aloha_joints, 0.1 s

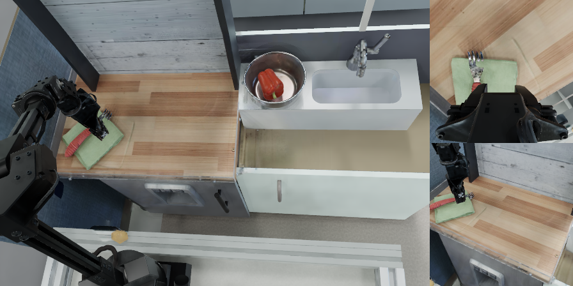R joints 25 11 23 0 53 61, 282 127 61, 0 0 -100, -61 -79 0, 39. Camera -8 -248 704, 37 18 -91, 7 -98 -17
[0.433, 0.193, 0.404, -0.003, 0.917, 1.062, 0.70]

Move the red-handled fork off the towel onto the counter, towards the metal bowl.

[0.497, 0.212, 0.384, -0.017, 0.903, 1.132, 0.72]
